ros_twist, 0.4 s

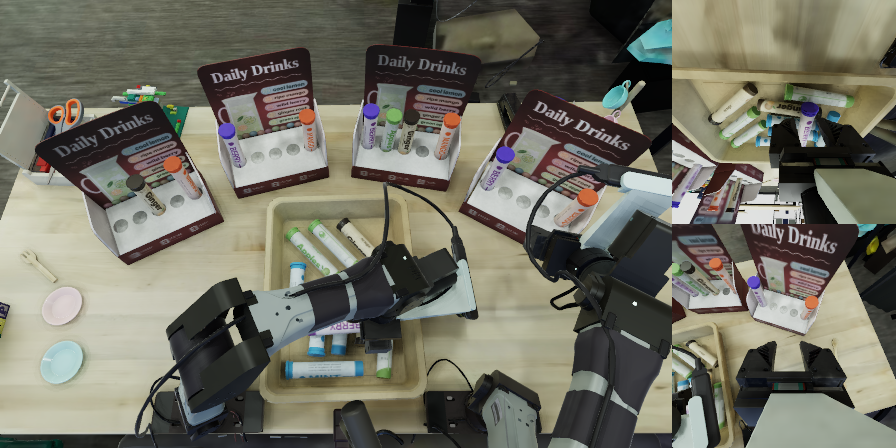R 264 -363 190, 68 -17 -71, -23 -97 0, 49. L 155 -48 59, 1 9 -100, -100 -5 -1, 45. Camera -13 3 844, 43 1 -90, 0 -100 -2

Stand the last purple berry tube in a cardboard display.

right_twist: {linear: {x: -0.001, y: -0.001, z: 0.001}, angular: {x: 0.00, y: 0.00, z: 0.00}}
right_gripper: {position: 0.050}
left_twist: {linear: {x: 0.000, y: 0.001, z: 0.002}, angular: {x: 0.00, y: 0.00, z: 0.00}}
left_gripper: {position: 0.044}
